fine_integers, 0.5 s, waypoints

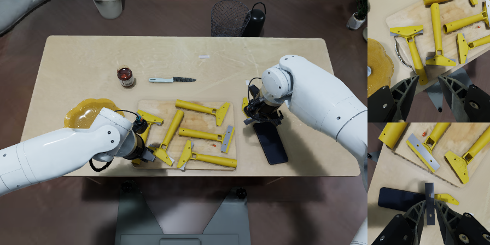R 508 -228 86, 1 3 -100, 85 53 2, 17. L 354 145 97, 14 -14 -98, -44 -90 6, 39. Camera 154 11 851, 38 1 -93, 6 -100 2
50767,-22768,8568,-15142,-27485,-438,1689,35434,14457,9718,29515,-6748,2590,3897

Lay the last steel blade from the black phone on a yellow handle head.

51519,-17772,8957,-11754,-29108,-850,1270,34052,26856,8317,29204,-8382,2626,3872
